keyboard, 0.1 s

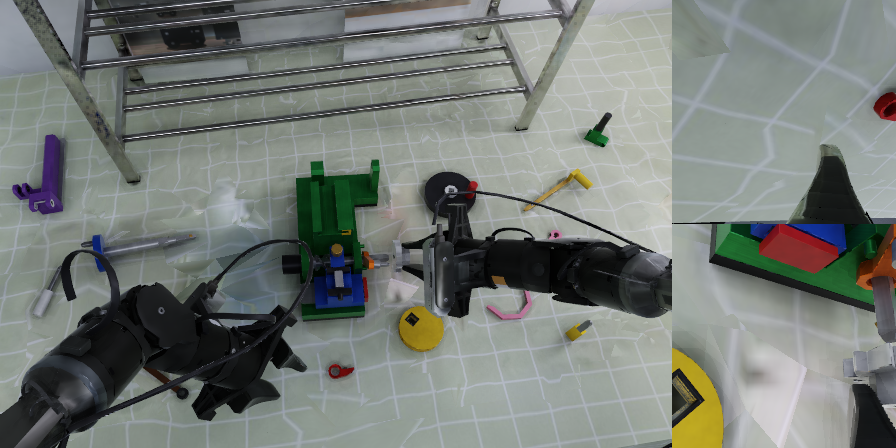R 105 631 295, -67 63 40, -5 -57 82, 23. L -64 611 132, 49 87 1, 66 -38 65, 41. Camera 676, 0 88 48, 100 0 0

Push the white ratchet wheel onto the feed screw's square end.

R> x23 L> a3 f1 w5 i4 e6 j2 x2
